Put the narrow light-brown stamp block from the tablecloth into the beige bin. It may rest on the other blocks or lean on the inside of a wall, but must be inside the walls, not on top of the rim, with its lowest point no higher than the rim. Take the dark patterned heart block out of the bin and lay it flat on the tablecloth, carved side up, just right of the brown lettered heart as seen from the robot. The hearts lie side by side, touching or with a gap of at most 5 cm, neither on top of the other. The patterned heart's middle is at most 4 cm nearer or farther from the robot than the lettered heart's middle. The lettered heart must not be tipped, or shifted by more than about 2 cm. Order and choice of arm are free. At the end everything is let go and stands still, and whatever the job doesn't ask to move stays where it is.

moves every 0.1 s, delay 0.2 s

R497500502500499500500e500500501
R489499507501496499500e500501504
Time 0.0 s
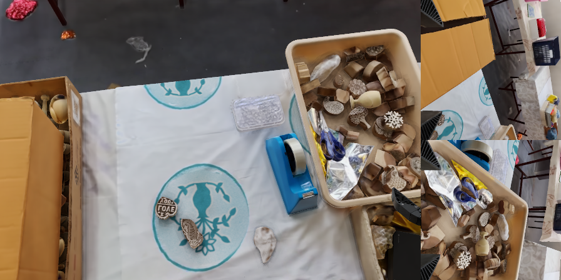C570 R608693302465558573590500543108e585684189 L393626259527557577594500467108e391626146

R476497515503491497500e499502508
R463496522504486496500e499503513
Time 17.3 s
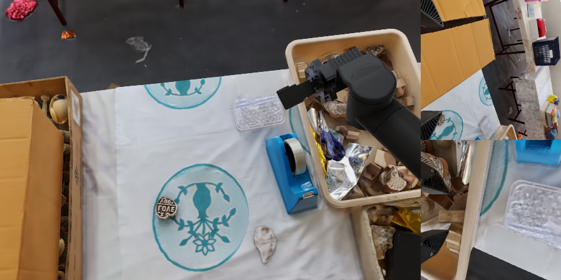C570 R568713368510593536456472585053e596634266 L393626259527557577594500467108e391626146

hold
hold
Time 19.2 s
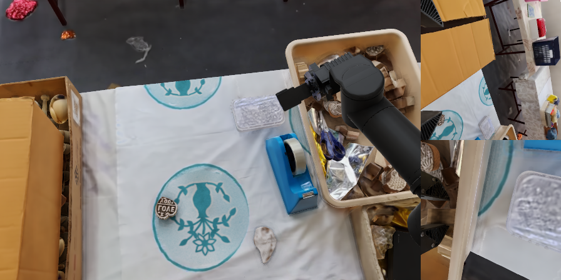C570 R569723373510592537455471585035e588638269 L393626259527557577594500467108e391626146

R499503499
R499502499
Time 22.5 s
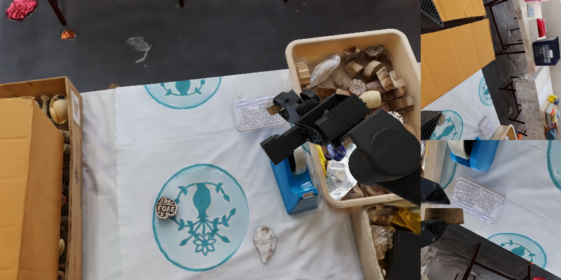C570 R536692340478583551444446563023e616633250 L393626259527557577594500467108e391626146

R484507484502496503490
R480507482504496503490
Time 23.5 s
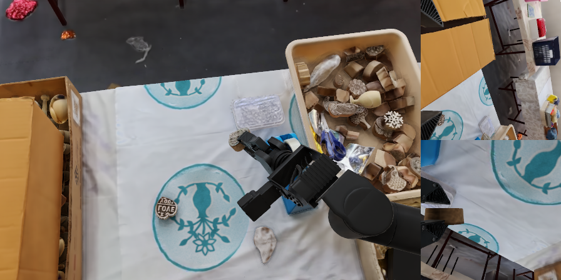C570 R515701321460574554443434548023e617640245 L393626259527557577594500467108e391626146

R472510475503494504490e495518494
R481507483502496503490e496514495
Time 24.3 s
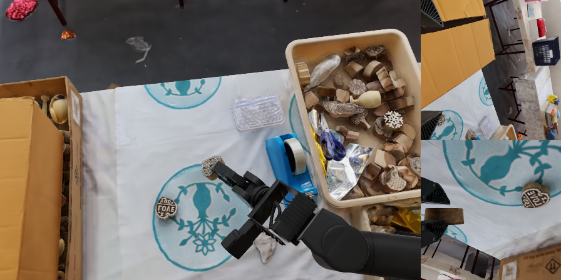C570 R500707306447566554444426537023e614650242 L393626259527557577594500467108e391626146

R482523476501497502490
R487515484501497502490
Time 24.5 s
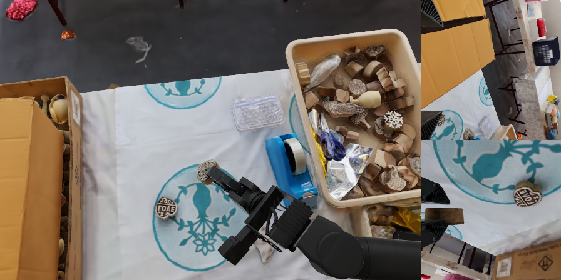C570 R497709303445563554445423534023e613652242 L393626259527557577594500467108e391626146

R491513488501498501490
R491510490502499501490
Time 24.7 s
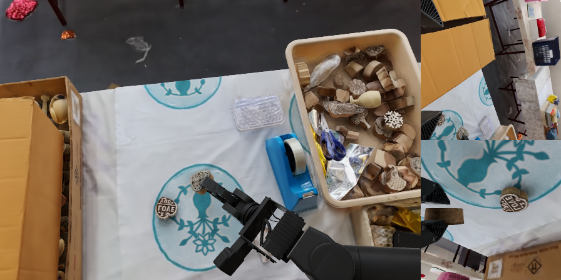C570 R493713299442562553446422532023e611655241 L393626259527557577594500467108e391626146

R490511488501499502490
R493509491
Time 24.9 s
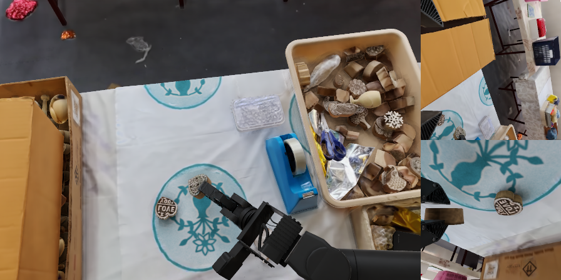C570 R492715297441561553446421530023e610656240 L393626259527557577594500467108e391626146

R495508494500499501490
R495505495
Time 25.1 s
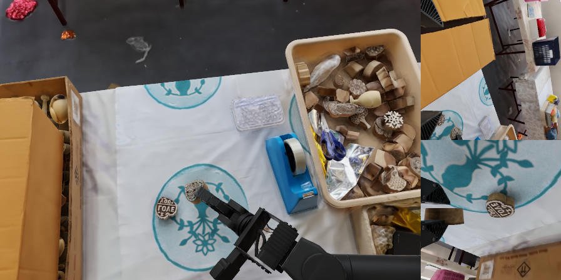C570 R490718294440560553447421530023e609658240 L393626259527557577594500467108e391626146

R497504496501499500490
R496503497
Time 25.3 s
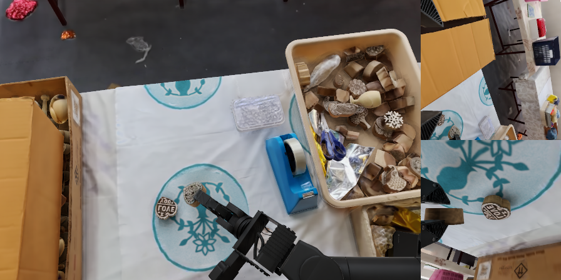C570 R489719293439560552447420529023e609659239 L393626259527557577594500467108e391626146

R497503498
R497502498
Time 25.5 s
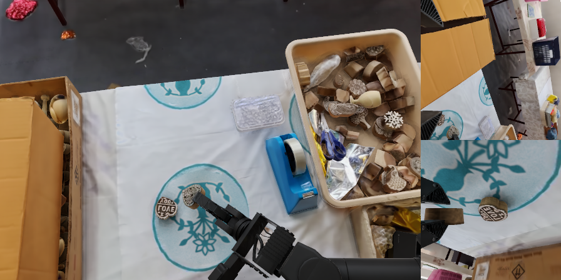C570 R488720292439560552447420529023e608659239 L393626259527557577594500467108e391626146

R497502498501500501490
R498502498
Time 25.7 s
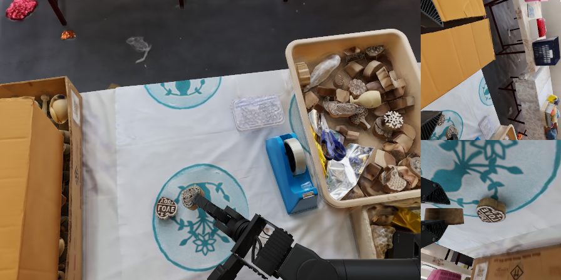C570 R488721291439560552447420528023e608660239 L393626259527557577594500467108e391626146

hold
hold
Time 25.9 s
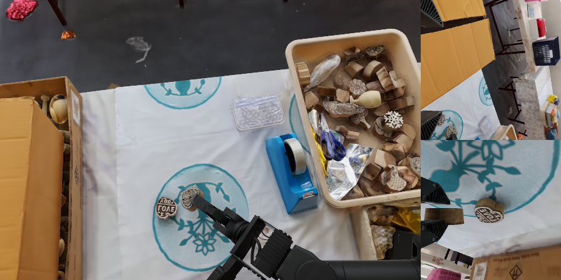C570 R487721291438559552447420528023e607661239 L393626259527557577594500467108e391626146

R499498502
R499498502
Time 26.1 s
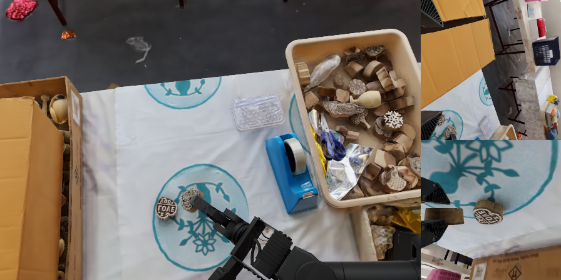C570 R487722290438559552447420528023e607661239 L393626259527557577594500467108e391626146

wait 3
R499505500
R499510500500499500490
R499512498
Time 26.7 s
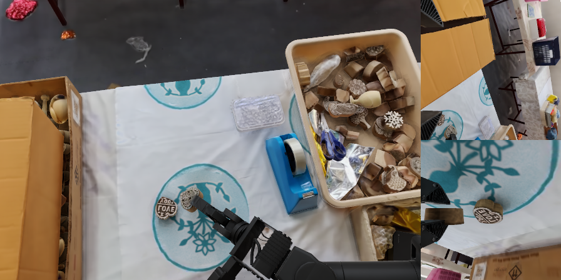C570 R487722291438558553448419527023e607661239 L393626259527557577594500467108e391626146

R499511498
R498509497
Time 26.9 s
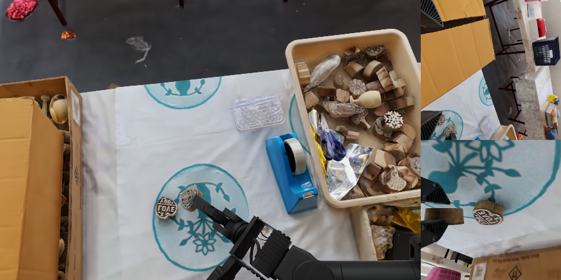C570 R487724291438558553447419527023e606661239 L393626259527557577594500467108e391626146

R499506497
R500505498
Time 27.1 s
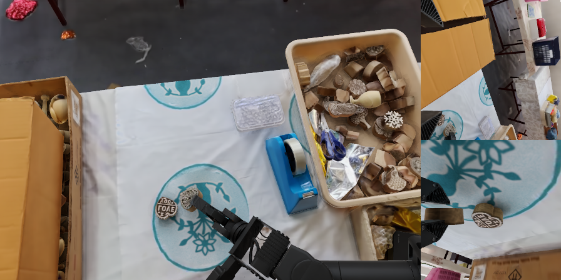C570 R487725291438558553447419527023e606662239 L393626259527557577594500467108e391626146

R499506498
R499507498
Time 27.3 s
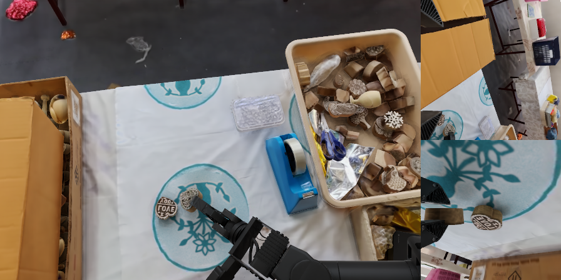C570 R487726291438558553447419527023e606662239 L393626259527557577594500467108e391626146

R499507497
R499505497
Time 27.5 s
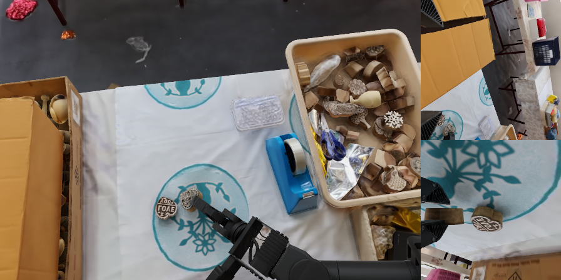C570 R487727291438558553447419527023e605663239 L393626259527557577594500467108e391626146

R499503497
R499502498
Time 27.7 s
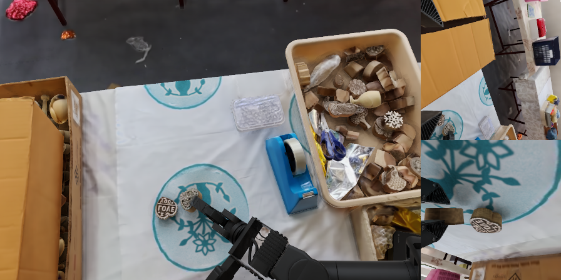C570 R487728291438558553447419527023e605663239 L393626259527557577594500467108e391626146

R500502498
R500502498
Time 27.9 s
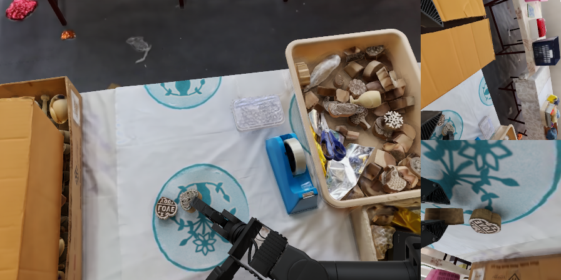C570 R486728291438558553447419527023e605663239 L393626259527557577594500467108e391626146

hold
hold
hold
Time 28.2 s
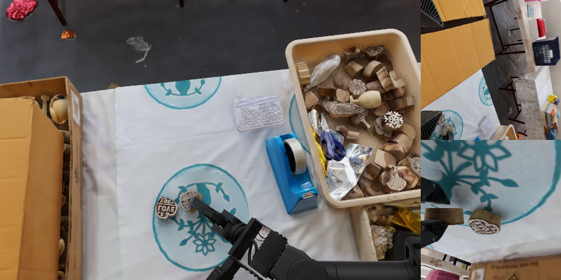C570 R486728291438558552447420527023e605663238 L393626259527557577594500467108e391626146

hold
R500500500500500500520
R501500500500500500520
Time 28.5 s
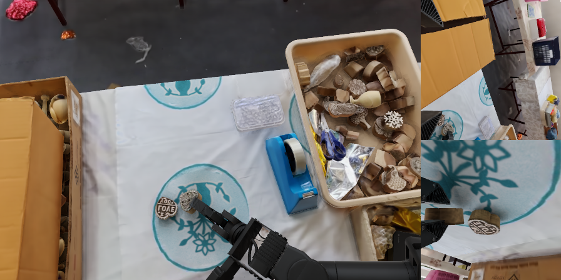C570 R486729290438559552447420527023e605663238 L393626259527557577594500467108e391626146

R502500499500500500516
R502500498500500500506
